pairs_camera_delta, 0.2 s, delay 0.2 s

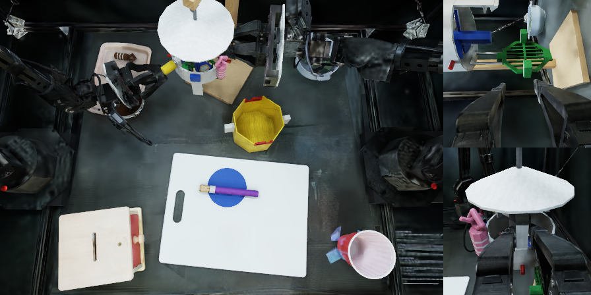R 4 -195 513, -100 -8 4, 9 -96 25, 13. L -145 -176 653, 96 -27 7, 1 29 96, 33. Camera 721, 1 -24 -97

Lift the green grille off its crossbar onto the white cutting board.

R: position x=+0 y=+0 z=+0 grip=-13 | L: position x=+12 y=-4 z=+10 rotation rx=+0.6 ry=-0.4 rz=+1.5 grip=+1
